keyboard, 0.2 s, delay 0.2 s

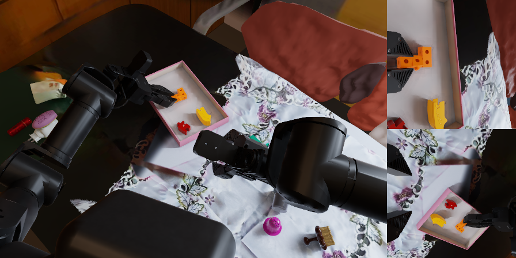R 72 703 393, -25 81 53, 38 -43 82, 58. L -76 854 685, 64 71 30, 42 0 -91, 19. Camera 876, 0 83 55, 100 0 0

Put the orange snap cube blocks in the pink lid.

L> r1 s1 z24
